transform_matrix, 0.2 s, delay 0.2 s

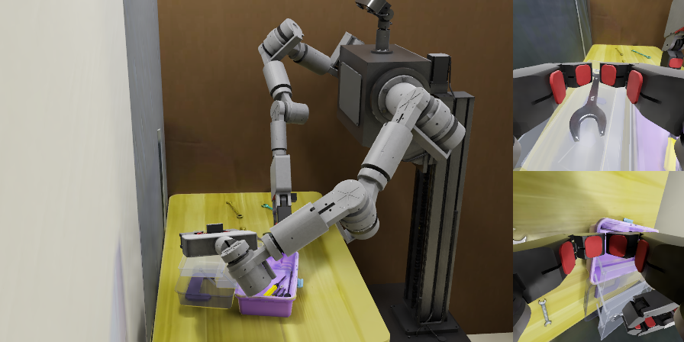R 315 181 61, 3 55 -84, 4 84 55, 0. L 539 196 137, 11 -92 -37, -99 -10 -6, 2. Camera 566 1773 911, -10 -93 -34, -99 11 0
right matrix: -0.999 0.043 0.029 0.315 0.052 0.835 0.547 0.181 0.000 0.548 -0.837 0.061; gripper: 0.000
left matrix: -0.020 -0.994 0.111 0.539 -0.374 -0.096 -0.923 0.196 0.927 -0.060 -0.369 0.137; gripper: 0.002

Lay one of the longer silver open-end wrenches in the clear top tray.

right matrix: -0.999 0.044 0.032 0.315 0.055 0.835 0.547 0.181 -0.002 0.548 -0.836 0.060
left matrix: -0.015 -0.994 0.106 0.539 -0.369 -0.094 -0.925 0.195 0.929 -0.053 -0.365 0.140; gripper: 0.047
